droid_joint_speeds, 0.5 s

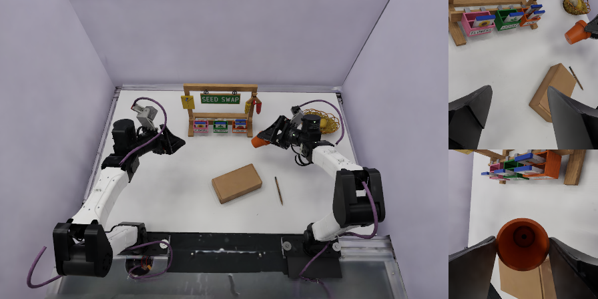R joints 4 91 50 7 -38 34, 382 -153 148, 60 66 -45, 13 -63 -76, 60. L joints -3 65 42 -3 38 -16, 322 185 211, 68 -64 -36, -43 -75 51, 71. Camera -149 10 974, 50 0 -87, 1 -100 1

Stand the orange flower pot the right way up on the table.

[-0.06, 0.05, 0.13, -0.31, 0.44, -0.67, 0.49, 0.16, -0.22, -0.10, -0.10, -0.27, 0.62, 0.20]
